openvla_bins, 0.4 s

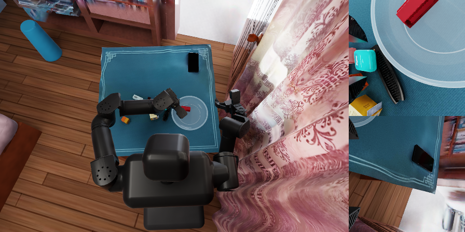R 298 -123 1241, -23 -53 81, 95 -28 9, 94. L -48 -67 1294, -15 14 98, -75 63 -20, 55. Camera 1259, -1 -32 -95

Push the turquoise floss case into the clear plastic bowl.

128 128 128 128 128 128 255 126 132 146 125 134 132 41
